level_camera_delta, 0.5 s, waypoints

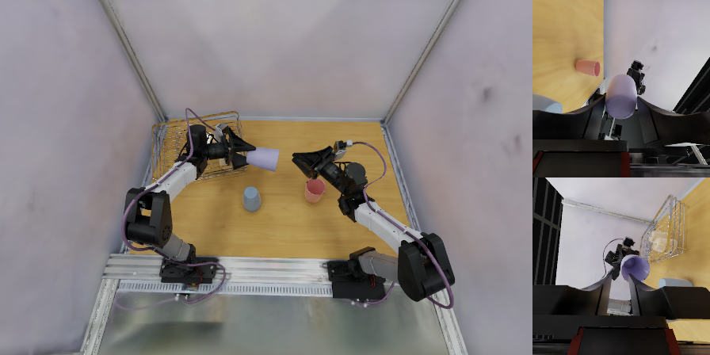R 102 652 471, -70 -10 71, 5 98 18, 34. L -54 688 511, 94 17 29, 13 -98 13, 62. Camera 945, 0 86 52, 100 0 0

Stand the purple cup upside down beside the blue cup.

R525540496487488450501 L516508479506499556459
